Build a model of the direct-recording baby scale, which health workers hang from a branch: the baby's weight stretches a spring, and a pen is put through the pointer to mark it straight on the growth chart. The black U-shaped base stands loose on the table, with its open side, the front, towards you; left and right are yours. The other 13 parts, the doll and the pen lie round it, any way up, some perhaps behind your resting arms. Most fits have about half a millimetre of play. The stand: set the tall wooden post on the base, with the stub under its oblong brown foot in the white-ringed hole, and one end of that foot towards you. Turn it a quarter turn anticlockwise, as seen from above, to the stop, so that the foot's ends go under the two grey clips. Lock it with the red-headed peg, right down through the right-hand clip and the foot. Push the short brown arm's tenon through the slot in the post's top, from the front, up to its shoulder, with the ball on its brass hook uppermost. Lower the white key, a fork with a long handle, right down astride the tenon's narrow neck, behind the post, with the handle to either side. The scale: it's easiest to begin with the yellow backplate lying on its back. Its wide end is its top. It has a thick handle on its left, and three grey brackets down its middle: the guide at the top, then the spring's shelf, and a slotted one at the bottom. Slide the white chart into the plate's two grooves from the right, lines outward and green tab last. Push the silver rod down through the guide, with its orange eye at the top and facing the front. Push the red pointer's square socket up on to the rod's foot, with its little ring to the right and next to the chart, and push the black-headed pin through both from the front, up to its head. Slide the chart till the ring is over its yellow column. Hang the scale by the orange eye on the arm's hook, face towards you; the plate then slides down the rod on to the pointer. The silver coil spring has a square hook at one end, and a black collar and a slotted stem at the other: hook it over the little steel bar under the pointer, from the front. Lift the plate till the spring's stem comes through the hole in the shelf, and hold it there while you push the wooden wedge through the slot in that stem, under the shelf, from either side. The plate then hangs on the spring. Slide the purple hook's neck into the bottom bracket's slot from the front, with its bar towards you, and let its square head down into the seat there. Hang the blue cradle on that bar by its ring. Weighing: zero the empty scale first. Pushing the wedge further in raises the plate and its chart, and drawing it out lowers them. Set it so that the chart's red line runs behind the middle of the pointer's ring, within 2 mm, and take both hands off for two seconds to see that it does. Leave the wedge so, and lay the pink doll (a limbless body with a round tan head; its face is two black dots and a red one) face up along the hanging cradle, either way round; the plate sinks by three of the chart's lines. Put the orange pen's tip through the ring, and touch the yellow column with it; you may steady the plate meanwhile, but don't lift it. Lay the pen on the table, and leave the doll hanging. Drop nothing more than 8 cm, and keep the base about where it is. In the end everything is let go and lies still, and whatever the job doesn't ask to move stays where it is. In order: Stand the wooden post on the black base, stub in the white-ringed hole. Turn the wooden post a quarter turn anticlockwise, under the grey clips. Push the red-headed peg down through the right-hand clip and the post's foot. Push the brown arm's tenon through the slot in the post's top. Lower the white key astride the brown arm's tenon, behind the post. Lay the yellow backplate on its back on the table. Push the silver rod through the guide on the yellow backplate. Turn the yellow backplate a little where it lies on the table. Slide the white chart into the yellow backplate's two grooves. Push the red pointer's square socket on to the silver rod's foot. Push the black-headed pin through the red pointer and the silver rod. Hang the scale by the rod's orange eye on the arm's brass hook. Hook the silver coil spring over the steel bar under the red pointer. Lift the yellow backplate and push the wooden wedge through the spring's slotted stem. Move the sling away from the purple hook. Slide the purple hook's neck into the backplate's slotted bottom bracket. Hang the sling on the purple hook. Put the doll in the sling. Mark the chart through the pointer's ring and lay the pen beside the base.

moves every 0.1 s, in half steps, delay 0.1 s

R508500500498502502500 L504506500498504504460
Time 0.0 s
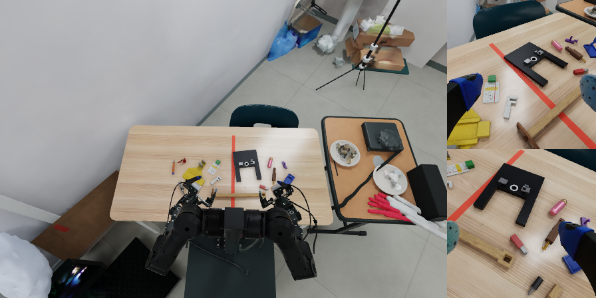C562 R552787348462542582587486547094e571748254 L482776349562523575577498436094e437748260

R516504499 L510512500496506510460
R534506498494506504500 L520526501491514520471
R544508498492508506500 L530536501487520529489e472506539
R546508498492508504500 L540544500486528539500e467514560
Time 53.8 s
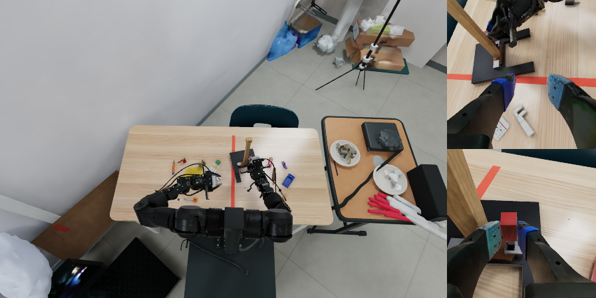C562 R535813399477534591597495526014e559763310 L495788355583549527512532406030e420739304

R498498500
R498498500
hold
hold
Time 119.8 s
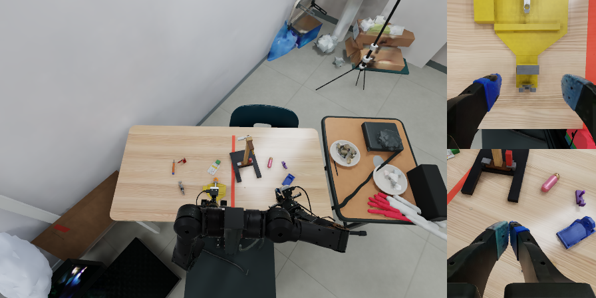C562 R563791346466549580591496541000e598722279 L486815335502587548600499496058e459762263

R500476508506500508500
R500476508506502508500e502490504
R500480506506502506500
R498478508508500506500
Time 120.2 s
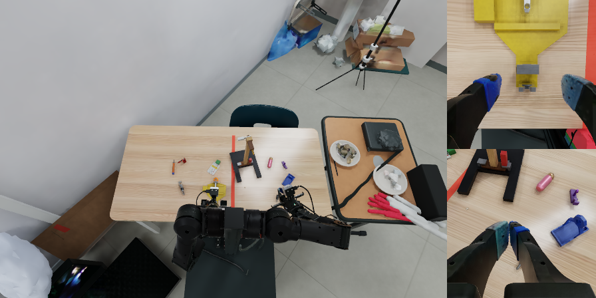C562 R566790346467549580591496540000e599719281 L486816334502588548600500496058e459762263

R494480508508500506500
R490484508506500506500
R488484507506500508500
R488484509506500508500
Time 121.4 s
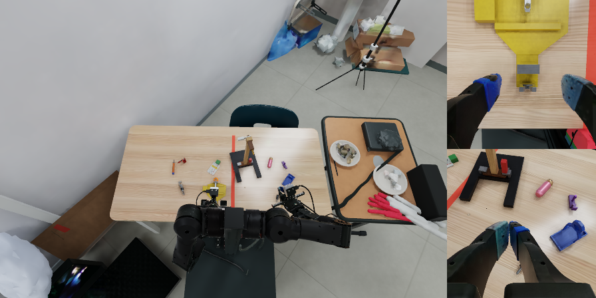C562 R565788347466546582592497540000e599718282 L486816334502588548600500496058e459762263

L500514504500498500482
L498526508500498500482
L496530508500498500490
L498516510
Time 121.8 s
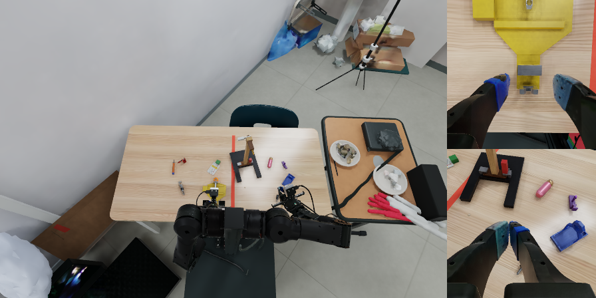C562 R565788347466546582592497540000e599718282 L486819335501587549600500497041e460762263

L500514506
L502512508
L500514508
L500514508
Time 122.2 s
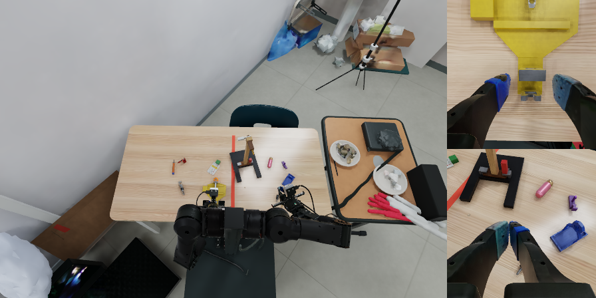C562 R565788347466546582592497540000e599718282 L486823336501587549600500497041e461763264

L500514508
L500514506
L502510506
L502504504500500498460e490504510
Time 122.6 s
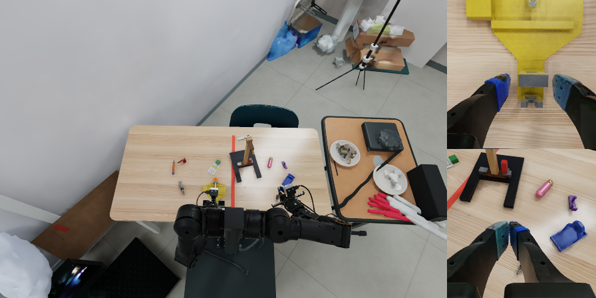C562 R565788347466546582592497540000e599718282 L486825336501588548600500498033e461763265

L502500504500500498460e490504508
L498498506500500500475
L498498506500500500475
L498498506502500500475
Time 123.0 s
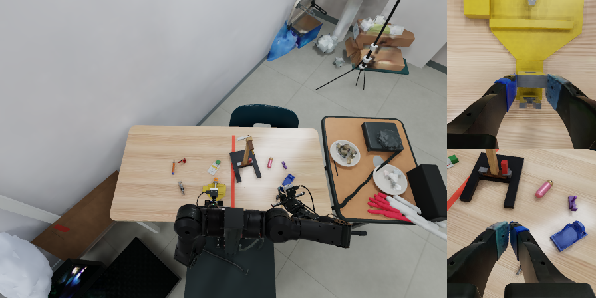C562 R565788347466546582592497540000e599718282 L486825337502588548600499498026e460764266

hold
hold
hold
hold
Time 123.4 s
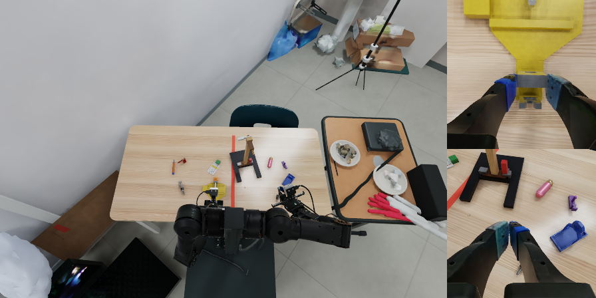C562 R565788347466546582592497540000e599718282 L486825337502588548600499498026e459764266

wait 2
L500466500500504500490
L500432498500510500490
L502446500504522500490
L502484494502530500490
L497508486498534500490
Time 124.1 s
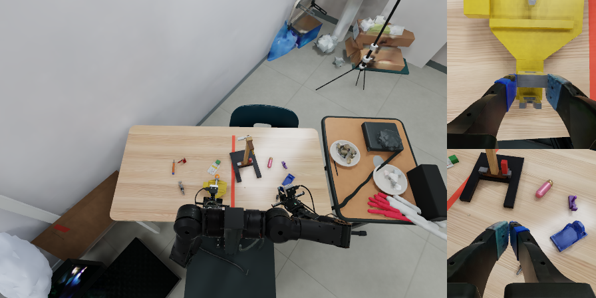C562 R565788347466546582592497540000e599718282 L485817337508587548599500484026e454762266

L497506488498534500490
L496506490498532502490
L498504492500532500490
L498504492500534500490
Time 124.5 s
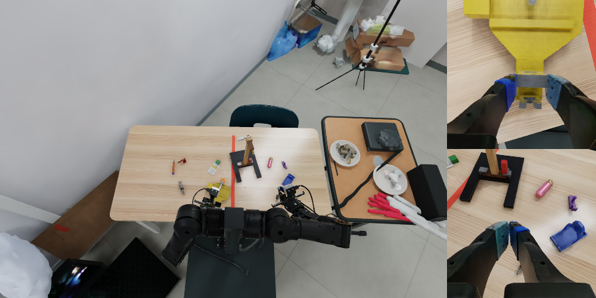C562 R565788347466546582592497540000e599718282 L485819334521588542591499458026e446760268

L496506494500534502490
L496514498502518500490
L498518500
L500520498
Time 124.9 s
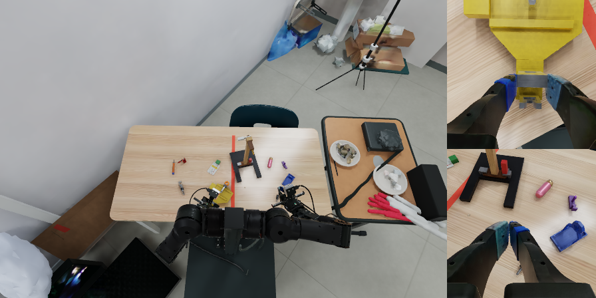C562 R565788347466546582592497540000e599718282 L484821334525588541585500448026e442759270

L502512500
L506508502
L508510500
L506514498
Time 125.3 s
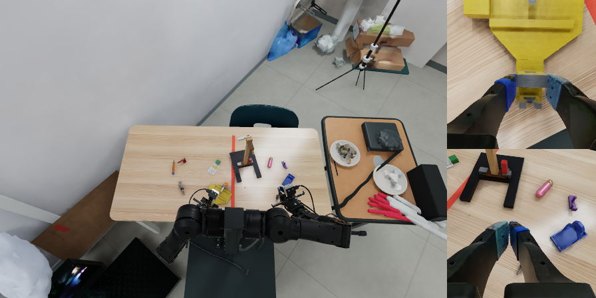C562 R565788347466546582592497540000e599718282 L483823334525588541586500448026e442759270

L504514500
L504510500
L504504500
L504502498
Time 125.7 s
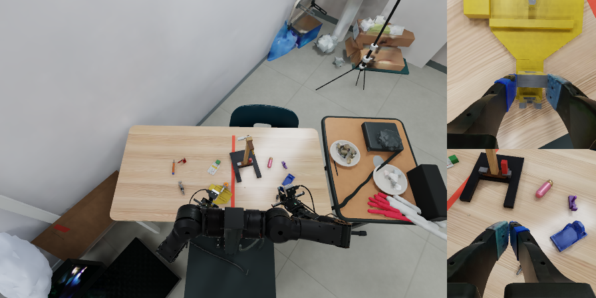C562 R565788347466546582592497540000e599718282 L483825334525588541586500448026e443760270

L504502496
L504502496
L502502496
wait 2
L502502498498502500516
L502502498498502500516
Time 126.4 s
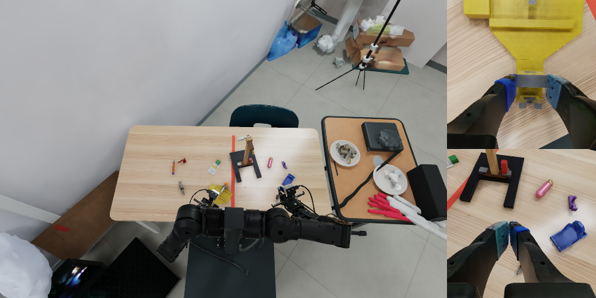C562 R565788347466546582592497540000e599718282 L484825334526588541585500448027e443760270

L500500500500500500513
hold
hold
hold
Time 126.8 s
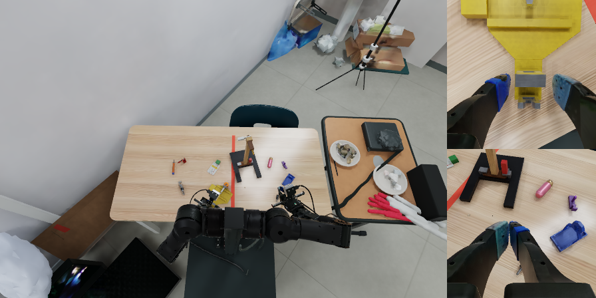C562 R565788347466546582592497540000e599718282 L484825334526588541585499447040e443760271

hold
L494462504
L490424508
L494444540506498498537
L501482564508496498537
L497504574504496500524
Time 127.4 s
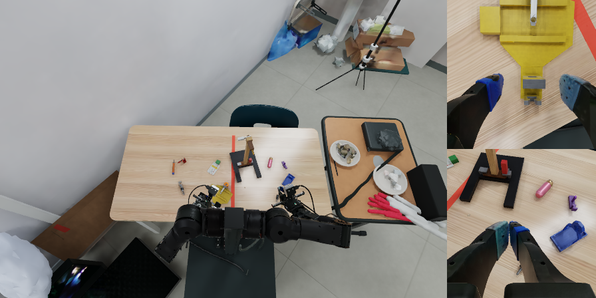C562 R565788347466546582592497540000e599718282 L484816342526586543586500449074e442761275

L499506576504496498506
L497506576504496498500
L499508574504496498500
L499508574504496498500
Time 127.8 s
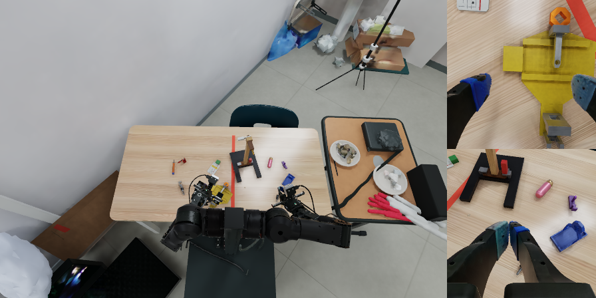C562 R565788347466546582592497540000e599718282 L484817355526585546587500450077e446765284

L499508574504496498500
L499506574506496498500
L501506574506496498500
L501506572504496498500
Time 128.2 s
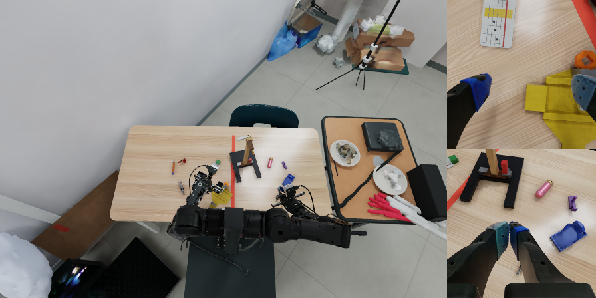C562 R565788347466546582592497540000e599718282 L483819370526583549588500453077e450767295

L501506568504496498500
L502504544
L502504534
L502504534502500498500
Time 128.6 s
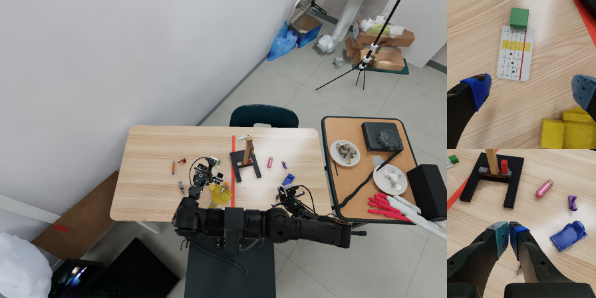C562 R565788347466546582592497540000e599718282 L484820380526582551589500455077e453767303

L502502536
L499504526
L501502522500498500500
L501500520
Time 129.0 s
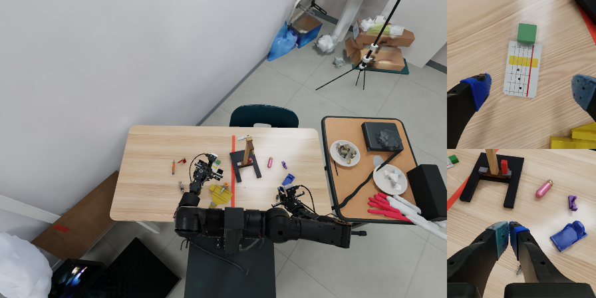C562 R565788347466546582592497540000e599718282 L484820386526581552590499456077e455767308

L503502516
L501502516502500498500
L501502516
L501500514
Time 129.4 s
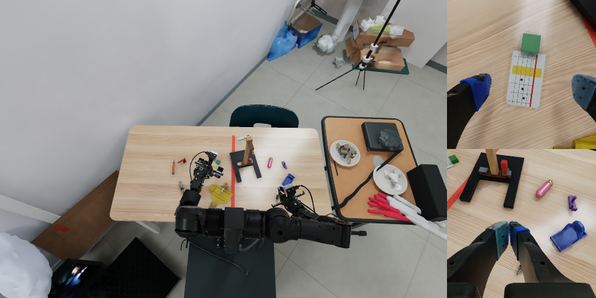C562 R565788347466546582592497540000e599718282 L484821390527580553590499456077e456766311

L502498510
L502498504
hold
hold
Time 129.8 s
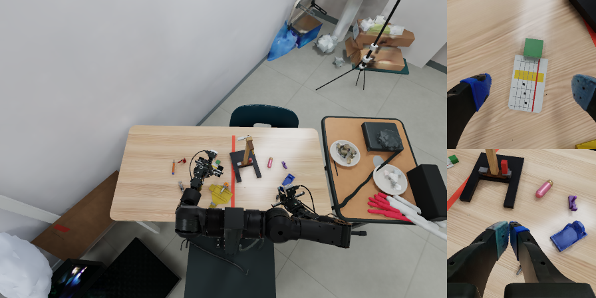C562 R565788347466546582592497540000e599718282 L484820390527580553590498456077e457765312

L504514506502500500484
L506526510504500500484
L506520506500500500491
L502518504
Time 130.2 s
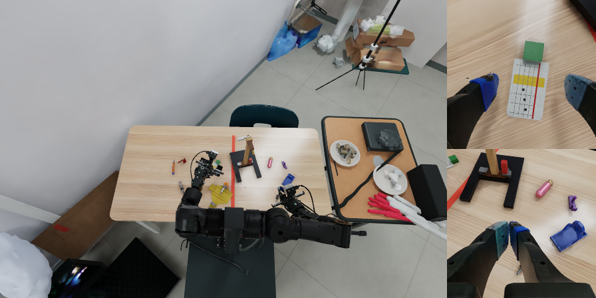C562 R565788347466546582592497540000e599718282 L485824391527580554590499457062e458765314

L504518510502502500500
L504520506
L500514502
L500510504
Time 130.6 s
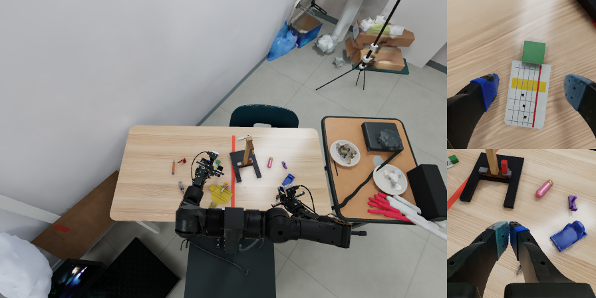C562 R565788347466546582592497540000e599718282 L485827392528579554590499456062e460764316

L502510506
L504514504
L502516504
L502514502
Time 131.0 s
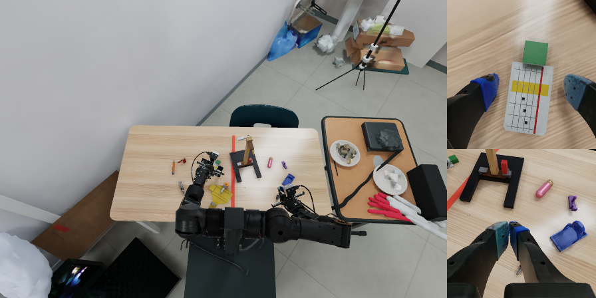C562 R565788347466546582592497540000e599718282 L486830393528579555590499456062e461764318

L500506502500500502460
L500502500500500502460
L500498502502500500460
L500498502502500500460
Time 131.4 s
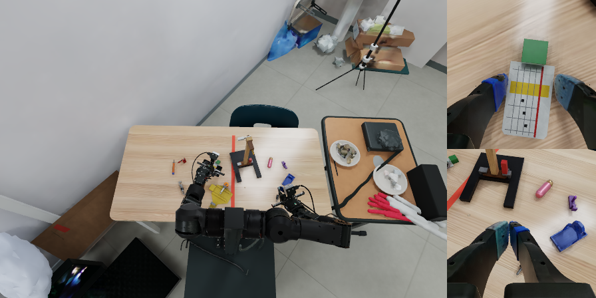C562 R565788347466546582592497540000e599718282 L486831393527579554590499456045e462763318

L500500500500500500460
L500500500500500500460
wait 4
L496480498
L492460494
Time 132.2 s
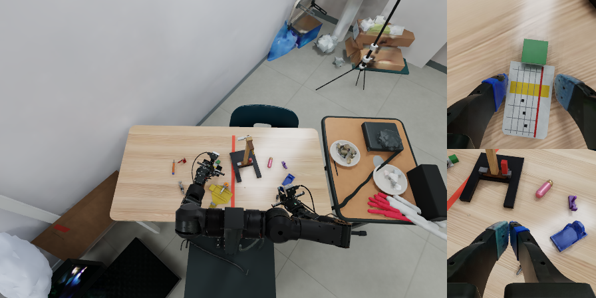C562 R565788347466546582592497540000e599718282 L487828393528579554589499455045e460764316

L473464487
L457478478
L450494466
L452498466
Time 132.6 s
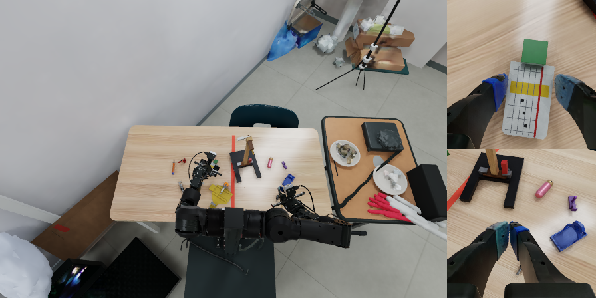C562 R565788347466546582592497540000e599718282 L480824389528579555589500455045e455765311

L453500468
L453500468
L453500468
L453500468
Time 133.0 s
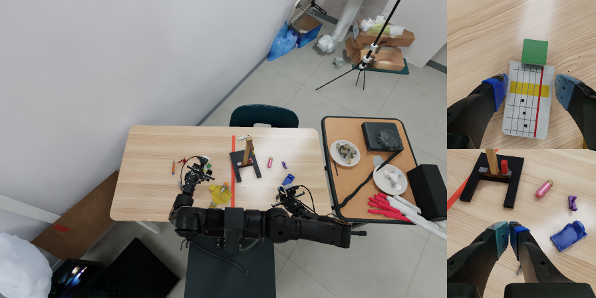C562 R565788347466546582592497540000e599718282 L471824383528579554589500455045e449765305

L471500481
L475502485
L475502485
L469506479
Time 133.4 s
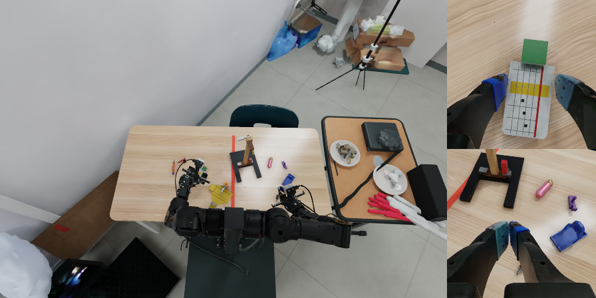C562 R565788347466546582592497540000e599718282 L465825379528579554589500455045e445765301

L479504487
L492508494
L496512498
L494518496
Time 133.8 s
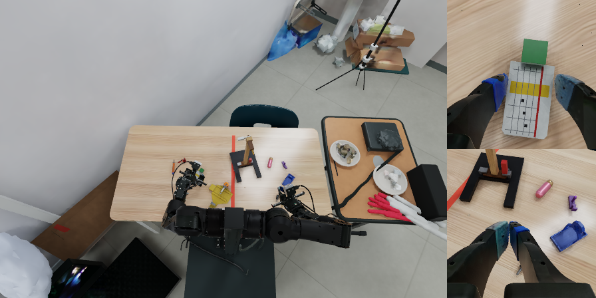C562 R565788347466546582592497540000e599718282 L462826377528579555590500456045e444764299

L496516498
L498514500
L500512500
L500510500
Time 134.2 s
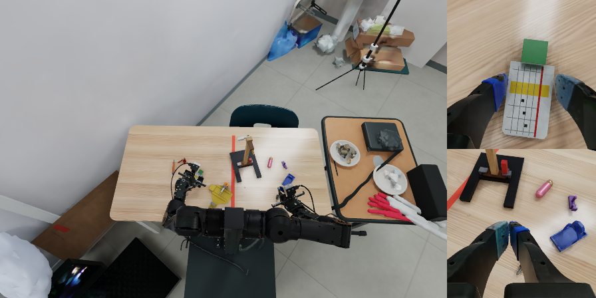C562 R565788347466546582592497540000e599718282 L461830377527579555590500456045e444764300

L502506500
L502500502
L502498504
L502498504
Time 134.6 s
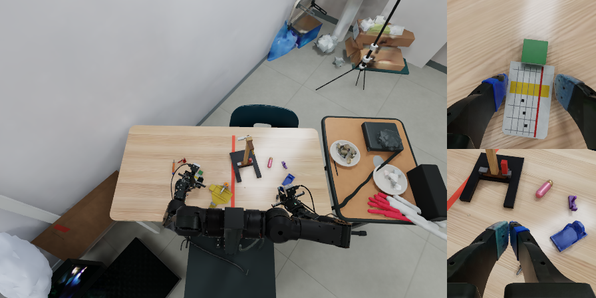C562 R565788347466546582592497540000e599718282 L461830377527579555590500456045e444764300

L502498504
L502498502
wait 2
L500498502500500500520
L500498502500500500520
L500500500500500500517
L500500498
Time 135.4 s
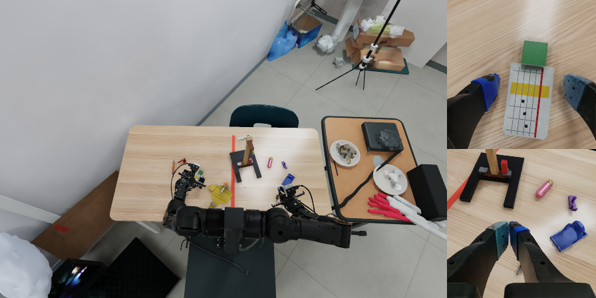C562 R565788347466546582592497540000e599718282 L461830377527579555590500456063e444764300

hold
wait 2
L496476494
L491452488
L487440485
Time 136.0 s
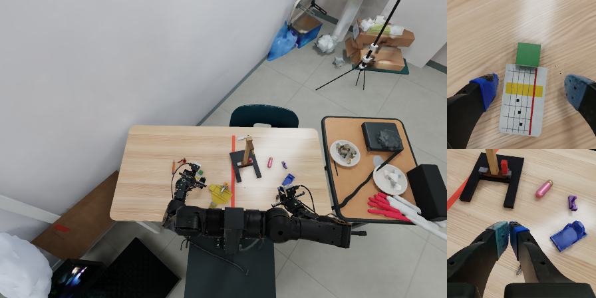C562 R565788347466546582592497540000e599718282 L461824375528579554589499455064e442764297

L487440485
L495464488
L496488496
L498502496
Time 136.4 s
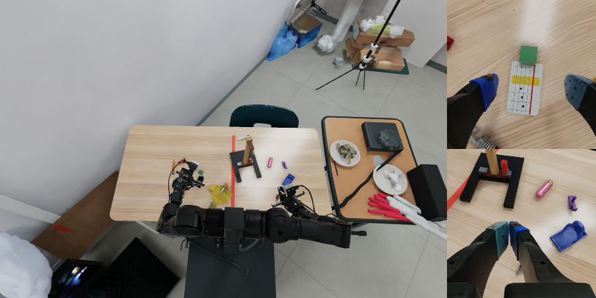C562 R565788347466546582592497540000e599718282 L461818374528578555589500455064e439763294

L498504496
L498504496
L496502496
L498502496
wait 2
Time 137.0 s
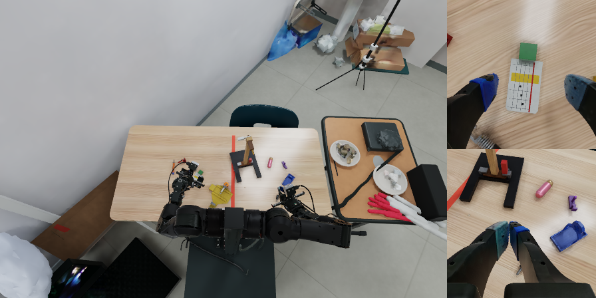C562 R565788347466546582592497540000e599718282 L460818374528579555589499455064e439762295

hold
L505498514492506504492
L509496526484510509492
L511488530494506504495
L513494523494506502500
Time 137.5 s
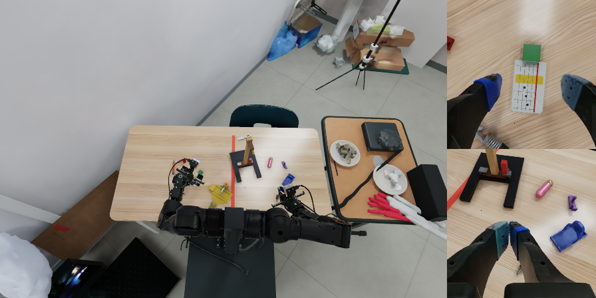C562 R565788347466546582592497540000e599718282 L460817378526583550588501452056e440762299

L515502515488510505500
L515492525490508504500
L511494520494504502500
L510504510
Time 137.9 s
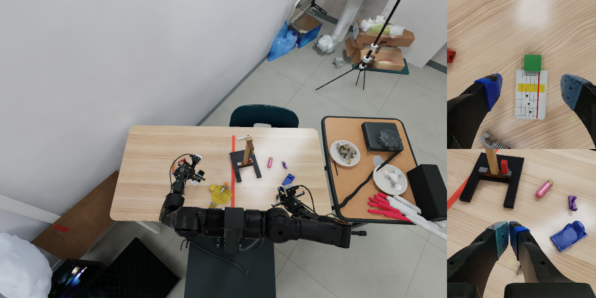C562 R565788347466546582592497540000e599718282 L462817380525587542586500448056e442762305

L506512504
L508514504
L508514508
L508512508
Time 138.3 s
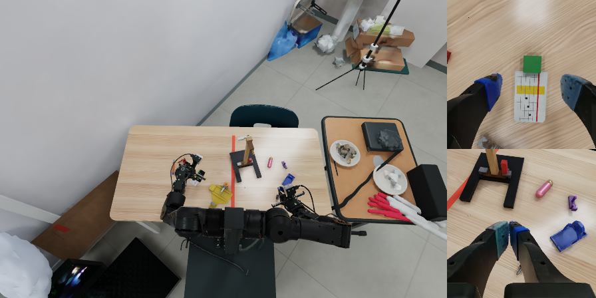C562 R565788347466546582592497540000e599718282 L462820380525588541586499448056e443762306

L506506506
L506500504
L506496506
L506496506
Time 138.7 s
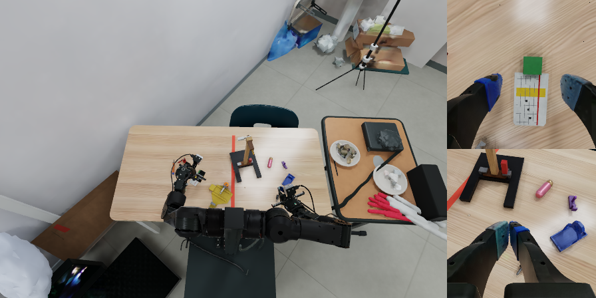C562 R565788347466546582592497540000e599718282 L462821380525588540586499449056e443762307

L506496506
L506496504
L504498502
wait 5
L506514504500502500481
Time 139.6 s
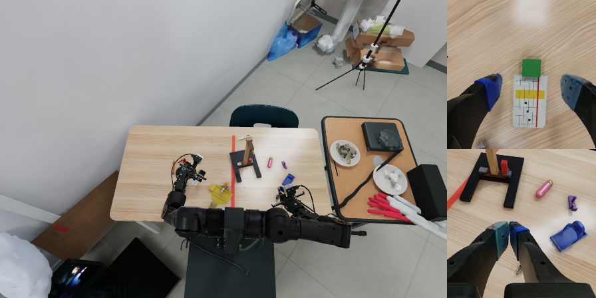C562 R565788347466546582592497540000e599718282 L463821381526587541585499448052e444762308

L510526508500502500481
L506522502498500500490
L500520500
L500520506
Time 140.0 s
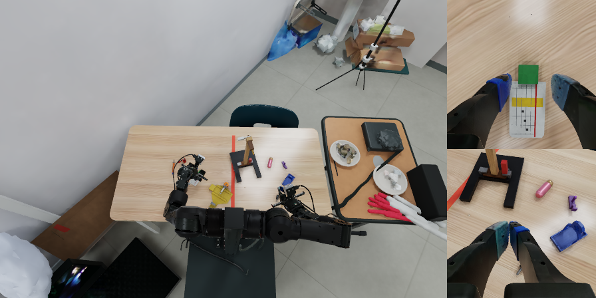C562 R565788347466546582592497540000e599718282 L464825382526587541585500447038e446763309

L504522504500502500500
L502512502
L498512500
L500512502
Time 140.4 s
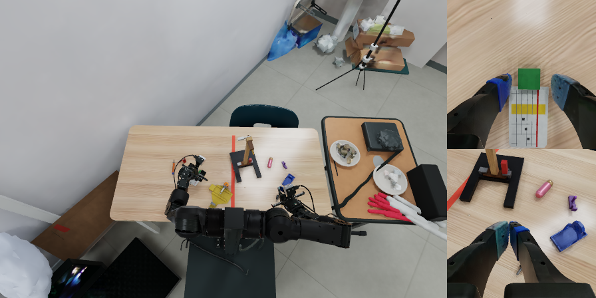C562 R565788347466546582592497540000e599718282 L465827382526587541584500446038e447763311

L500516502
L500516502
L500514502
L500508500500498500462
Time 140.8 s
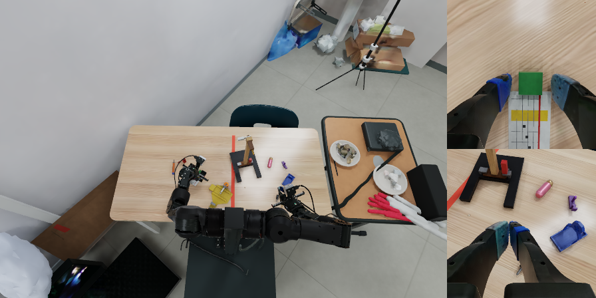C562 R565788347466546582592497540000e599718282 L465830383526587541584500446038e448762312

L498504500500498500462e492494504
L498502500500500500477e492494504
L494502498498500500479
L490502498498498500479
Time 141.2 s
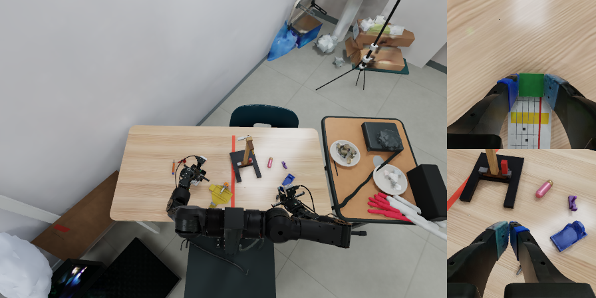C562 R565788347466546582592497540000e599718282 L467831383528587541584499446022e448762313

L490502498498498502479
L494502496
L494502498
hold
